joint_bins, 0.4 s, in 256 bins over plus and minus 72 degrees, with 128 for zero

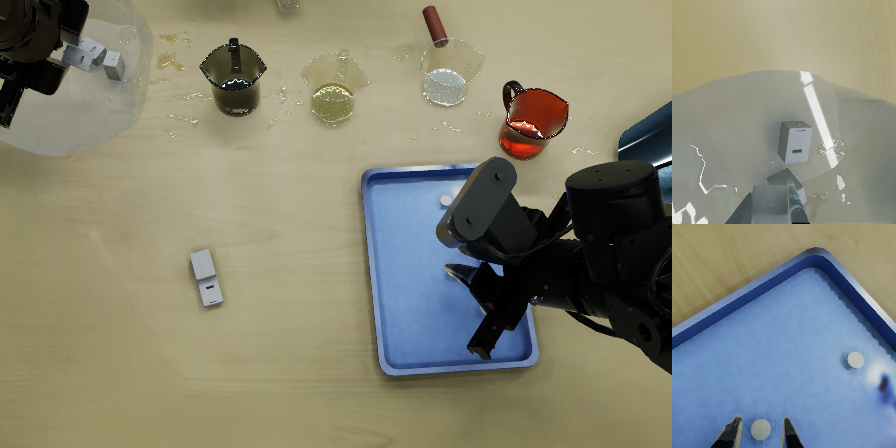R joints 22 73 28 -6 -22 -27, 257 -132 37, 38 57 -73, 82 -57 -1, 20. L joints -6 111 85 -39 2 -74, 461 245 60, 40 -7 -91, 84 -37 40, 18. Camera 2 12 711, 40 -4 -92, 0 -100 4

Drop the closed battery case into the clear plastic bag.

128 128 128 128 128 128 58 128 128 128 128 128 128 10
